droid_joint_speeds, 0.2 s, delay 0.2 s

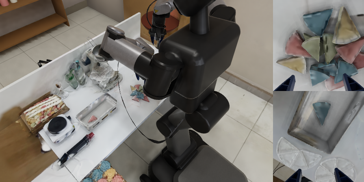R joints -83 -63 88 -74 83 -67 -12, 451 -301 165, 0 0 -100, 75 66 0, 39. L joints -97 30 -106 -102 -99 -56 -95, 294 15 102, 3 0 -100, -100 3 -3, 56. Camera -276 610 1011, 45 -44 -77, -70 -72 0

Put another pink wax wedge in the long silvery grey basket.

[0.00, 0.00, 0.00, 0.00, 0.00, 0.00, 0.00, 0.63, 0.28, -0.04, 0.11, -0.23, -0.57, -0.28, -0.36, 0.45]
